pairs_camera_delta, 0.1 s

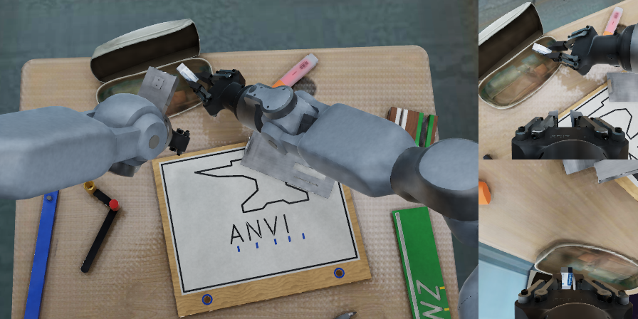R -88 -152 1384, -59 -32 74, -66 72 -21, 16. L -111 -40 1257, 12 0 99, 92 38 -11, 19. Camera 1324, 0 -29 -96

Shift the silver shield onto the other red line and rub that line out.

R: position x=+1 y=+2 z=+8 rotation rx=-0.1 ry=+0.1 rz=+0.3 grip=-14 | L: position x=+0 y=+0 z=+0 grip=+1
